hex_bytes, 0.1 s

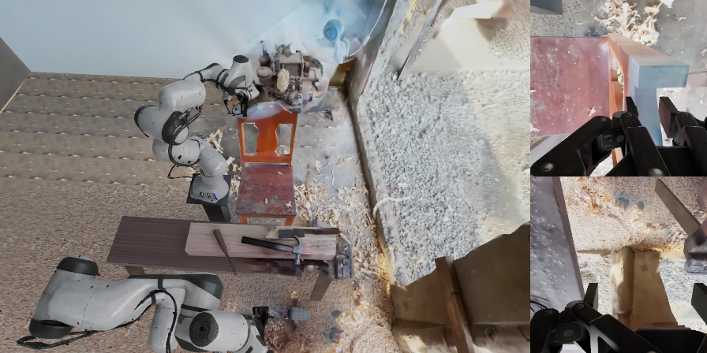R 19 994 -3, 47 88 -3, 5 1 100, 89. L -110 1087 1051, -1 100 3, 7 -3 100, 28. Camera 1391, 0 86 51, 100 0 0

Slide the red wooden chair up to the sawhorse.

8008008008008008000008018028058008008004CB
